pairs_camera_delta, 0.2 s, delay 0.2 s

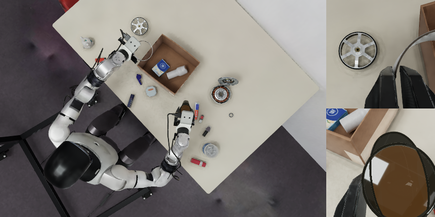R 99 7 1049, 13 -82 55, 99 16 0, 55. L -114 -285 1029, 46 -61 65, 70 70 16, 6. Camera 1186, 0 -5 -100

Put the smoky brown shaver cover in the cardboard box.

R: position x=-4 y=-29 z=-14 rotation rx=+2.8 ry=+0.6 rz=+3.5 grip=-41 | L: position x=+51 y=+24 z=-1 rotation rx=+5.9 ry=-1.1 rz=+8.0 grip=-6
